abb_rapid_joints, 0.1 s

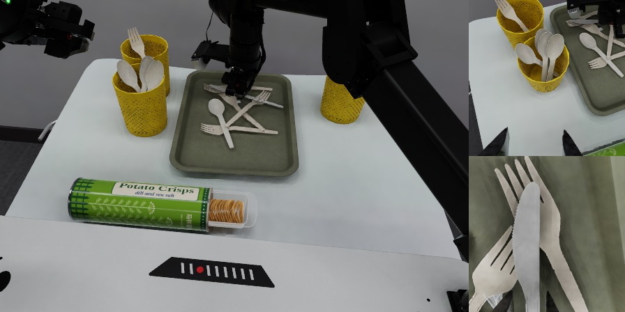R joints 33 160 144 -66 5 -40, 474 -21 19, 14 1 -99, 94 -31 13, 22. L joints -19 51 44 -37 -1 0, 263 209 246, 64 -23 -73, -34 -94 0, 35. Camera -166 -13 507, 68 0 -73, 4 -100 3
T_ROB_R: MoveAbsJ [32.9,159.9,144.2,-65.7,5.4,-40.1], vmax, fine, tool0;
T_ROB_R: g_MoveTo 22.2;
T_ROB_L: MoveAbsJ [-18.7,51.1,44.1,-37.3,-0.8,-0.2], vmax, fine, tool0;
T_ROB_L: g_MoveTo 35.0;

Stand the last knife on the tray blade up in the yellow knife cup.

T_ROB_R: MoveAbsJ [32.7,160.7,144.6,-65.8,6.0,-39.6], vmax, fine, tool0;
T_ROB_R: g_MoveTo 18.9;
T_ROB_L: g_MoveTo 35.8;
